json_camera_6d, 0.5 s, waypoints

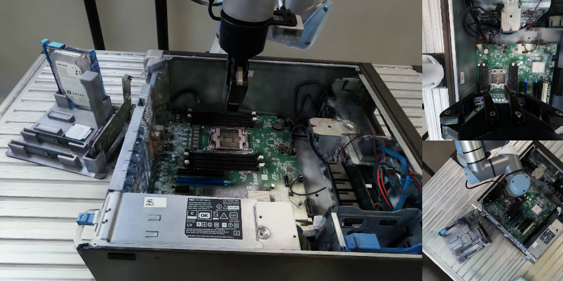R 41 -79 568, -5 65 76, -3 76 -65, 37. Camera 473, 6 -70 -71
{"arm": {"position": [0.041, -0.079, 0.568], "rotation": [0.998, 0.055, 0.022, -0.028, 0.755, -0.655], "gripper": 0.037}}

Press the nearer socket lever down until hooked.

{"arm": {"position": [0.030, -0.089, 0.550], "rotation": [0.998, 0.058, 0.023, -0.025, 0.711, -0.703], "gripper": 0.088}}
